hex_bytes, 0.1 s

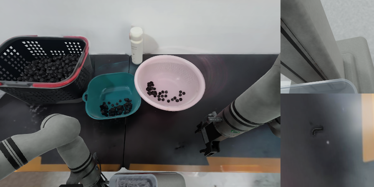R 203 424 77, 0 100 -7, -1 -7 -100, 56. L -108 538 -101, 26 79 -56, -96 30 -2, 3. Camera 499, 0 85 53, 100 0 0

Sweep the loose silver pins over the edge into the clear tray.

7F080180580080080011F8A37AF70880C7FD7FFFFF
